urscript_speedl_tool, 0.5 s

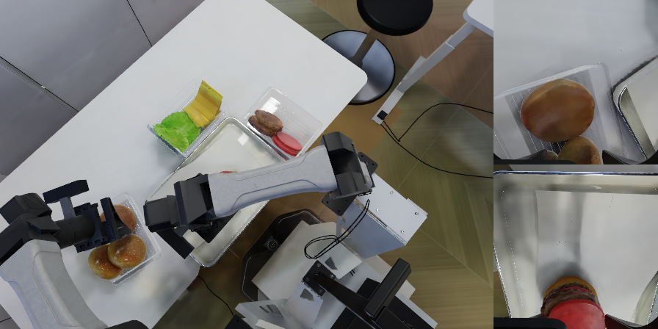R -71 671 83, -8 100 5, -74 -9 66, 73. L -331 701 -19, 17 96 23, 93 -23 27, 66. Camera 765, 0 97 23, 100 0 0

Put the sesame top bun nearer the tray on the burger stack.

speedl(in_tool([-0.080, 0.008, -0.094, -0.02, 0.05, 0.07]), a=5) # right
rq_move(0) # right
speedl(in_tool([-0.004, 0.024, 0.004, -0.11, 0.01, 0.13]), a=5) # left
rq_move(67) # left
